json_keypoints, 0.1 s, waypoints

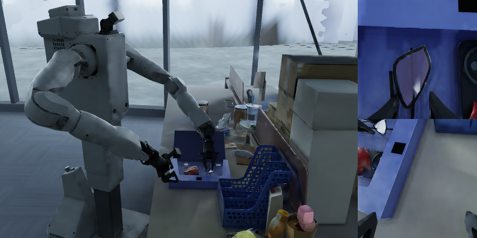R 532 -207 145, 42 56 -72, 58 -77 -26, 89. L 626 62 45, 21 -56 -80, -94 -35 0, 31. Base. Head 19 55. Camera 1028 -1393 884, -35 87 -34, 93 37 0
{"right": {"points": [481.0, -274.1, 230.4, 499.8, -165.1, 158.5, 563.6, -249.5, 130.6]}, "left": {"points": [600.4, 128.9, 141.1, 602.0, 53.0, 44.8, 649.2, 70.8, 44.7]}, "base": [0.0, 0.0, 0.000], "head": [0.327, 0.956]}

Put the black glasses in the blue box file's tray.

{"right": {"points": [481.2, -273.7, 231.7, 499.7, -164.9, 159.5, 563.2, -249.4, 131.4]}, "left": {"points": [602.3, 125.5, 132.3, 605.7, 50.5, 35.7, 649.9, 67.2, 35.9]}}
